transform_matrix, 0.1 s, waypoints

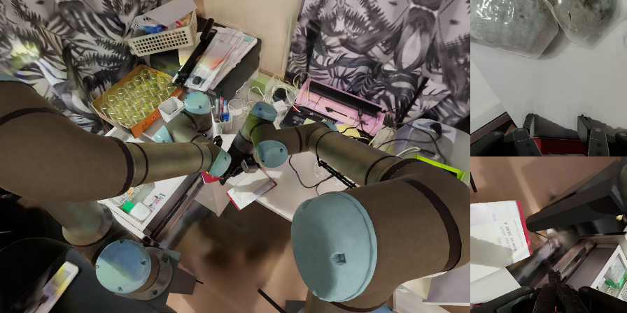R 341 146 56, -41 35 -84, -45 72 52, 0. L 446 240 13, -1 1 -100, 60 -80 -1, 54. Camera -10 20 873, 49 11 -87, 22 -98 0
right matrix: -0.795 -0.451 -0.406 0.341 -0.592 0.724 0.353 0.146 0.135 0.521 -0.843 0.056; gripper: 0.000
left matrix: 0.799 0.601 -0.006 0.446 0.601 -0.799 0.007 0.240 -0.001 -0.009 -1.000 0.013; gripper: 0.054

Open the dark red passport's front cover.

right matrix: -0.793 -0.449 -0.411 0.322 -0.593 0.722 0.356 0.172 0.136 0.526 -0.839 0.007
left matrix: 0.803 0.596 -0.007 0.446 0.596 -0.803 0.007 0.240 -0.002 -0.010 -1.000 0.014
